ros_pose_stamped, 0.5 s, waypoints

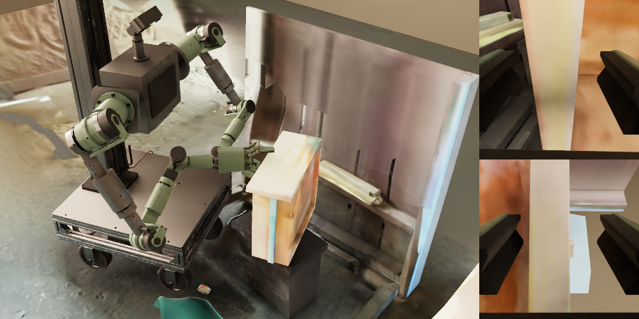R 455 -5 684, 91 42 2, -2 0 100, 53. L 488 156 452, 97 -4 -24, -4 -100 0, 55. Camera 858 -1476 1714, -28 78 -56, 94 34 0
right_pose: {position: {x: 0.4547, y: -0.0053, z: 0.6838}, orientation: {x: 0.377, y: 0.591, z: 0.599, w: 0.386}}
right_gripper: {position: 0.0529}
left_pose: {position: {x: 0.4882, y: 0.1563, z: 0.4516}, orientation: {x: 0.786, y: -0.016, z: 0.618, w: 0.015}}
left_gripper: {position: 0.0548}

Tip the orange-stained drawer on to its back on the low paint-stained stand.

right_pose: {position: {x: 0.3772, y: -0.0001, z: 0.6820}, orientation: {x: 0.377, y: 0.593, z: 0.599, w: 0.383}}
right_gripper: {position: 0.0752}
left_pose: {position: {x: 0.4103, y: 0.1596, z: 0.4501}, orientation: {x: 0.786, y: -0.017, z: 0.617, w: 0.016}}
left_gripper: {position: 0.0754}
